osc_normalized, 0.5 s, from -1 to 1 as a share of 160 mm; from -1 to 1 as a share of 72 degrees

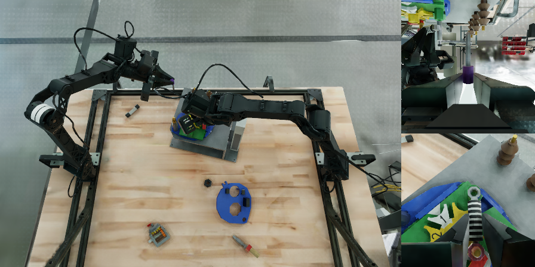R 188 36 152, 50 33 -80, 55 -83 0, 12. L 284 134 220, -10 -96 -27, 99 -11 -1, 13. Camera -310 19 1023, 43 1 -90, 0 -100 -1

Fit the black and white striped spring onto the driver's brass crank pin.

[-0.001, 0.002, -0.047, 0.000, 0.000, 0.000, 1.00, 0.000, 0.000, 0.000, 0.000, 0.000, 0.000, 1.00]
